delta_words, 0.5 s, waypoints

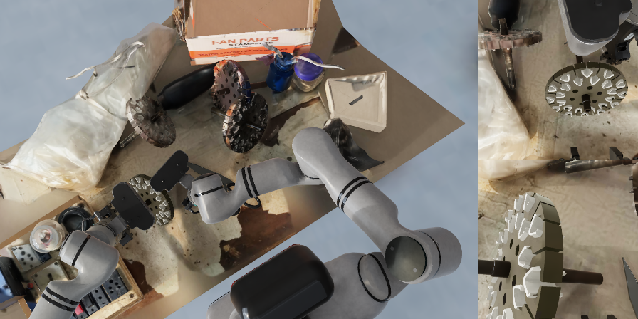R -104 1460 182, -16 98 14, 64 0 77, 25. L -256 1324 102, -2 97 24, 60 20 -77, 40. Camera 1477, 0 98 18, 100 0 0

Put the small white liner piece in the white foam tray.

R right 1 tipaway 0 close 16 L right 0 close 1
